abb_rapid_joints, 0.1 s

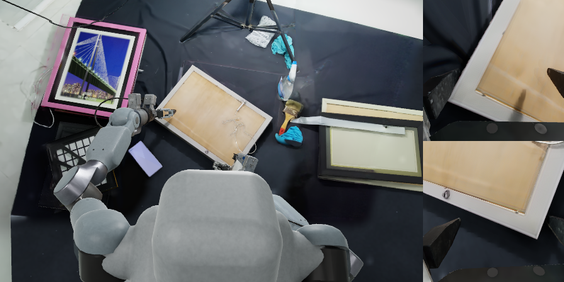R joints -67 66 -14 88 75 -15 35, 345 -53 40, 43 26 -87, -20 -91 -37, 101. L joints 34 -62 17 -46 -62 28 11, 579 210 43, 47 -38 -80, -11 -92 37, 101. Camera 8 14 1490, 29 0 -96, 4 -100 1
T_ROB_R: MoveAbsJ [-66.6,66.4,-14.5,87.7,74.8,-14.9,34.9], vmax, fine, tool0;
T_ROB_R: g_MoveTo 101.4;
T_ROB_L: MoveAbsJ [34.1,-62.0,17.3,-45.5,-61.8,27.6,11.2], vmax, fine, tool0;
T_ROB_L: g_MoveTo 101.4;

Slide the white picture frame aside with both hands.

T_ROB_R: MoveAbsJ [-69.0,69.1,-15.9,89.7,73.6,-12.2,37.0], vmax, fine, tool0;
T_ROB_L: MoveAbsJ [33.6,-62.1,18.3,-44.2,-61.2,27.0,14.1], vmax, fine, tool0;
